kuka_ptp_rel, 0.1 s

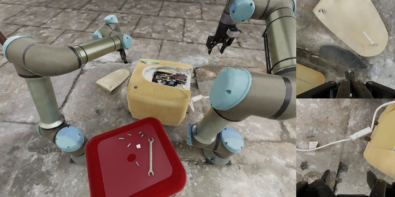R joints 76 -97 86 -79 -90 -23, 451 -377 399, -1 0 -100, -17 99 0, 70. L joints 62 -71 86 -110 -99 51, 606 185 210, 0 -16 -99, 98 20 -3, 2. Camera -271 1 888, 61 1 -79, 1 -100 -1

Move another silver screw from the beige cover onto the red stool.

R: GRIP(70.2)
L: PTP_REL {A1 -1.43, A2 -1.53, A3 -1.32, A4 3.53, A5 1.15, A6 -0.52}
L: GRIP(0.3)
